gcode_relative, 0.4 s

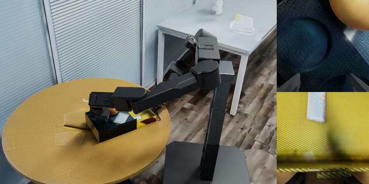R 301 10 21, 45 36 -82, 62 -79 -1, 45. L 567 219 85, 1 -27 -96, -100 0 -1, 64. Camera 161 1562 1229, 11 -82 -56, -99 -14 0

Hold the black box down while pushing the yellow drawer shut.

T1 G91 G1 X52.7 Y39.5 Z-0.9 A0.2 B0.3 C0.1 S46.3
T2 G91 G1 X-0.5 Y0.1 Z0.0 A0.0 B0.0 C0.0 S63.8
